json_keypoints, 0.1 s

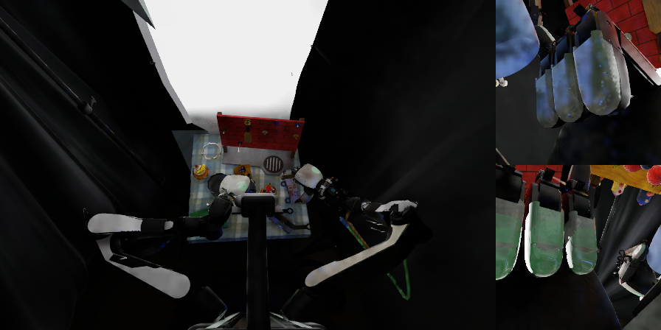R 395 -156 63, -25 78 -57, -84 -47 -28, 95, tips 44 139 70, 55 19 87, 27 85 -5, 45 78 -12, 57 81 -32. L 300 3 180, -4 -81 -59, 100 -6 2, 59, tips 35 -115 75, 39 -33 83, 18 -76 6, 34 -76 -8, 48 -75 -21. Camera -30 3 1076, 47 2 -88, 1 -100 -1
{"right": {"points": [424.8, -250.0, 131.5, 443.5, -129.2, 78.9, 346.9, -182.8, 47.1], "thumb": [43.7, 138.7, 69.9], "index": [55.3, 18.7, 86.8], "middle": [27.1, 84.9, -4.5], "ring": [45.1, 78.2, -12.1], "little": [56.7, 80.5, -31.7]}, "left": {"points": [305.2, 100.2, 250.2, 339.9, 0.7, 180.4, 260.9, 5.6, 179.1], "thumb": [34.9, -115.1, 74.8], "index": [39.2, -32.7, 83.5], "middle": [18.4, -76.0, 5.5], "ring": [33.6, -75.6, -7.8], "little": [48.5, -75.3, -21.1]}}

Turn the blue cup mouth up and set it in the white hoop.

{"right": {"points": [426.1, -252.6, 131.5, 444.9, -131.8, 78.9, 348.2, -185.5, 47.1]}, "left": {"points": [308.3, 122.3, 241.1, 328.6, 16.9, 184.7, 293.7, 16.1, 184.3], "thumb": [34.9, -115.0, 74.8]}}
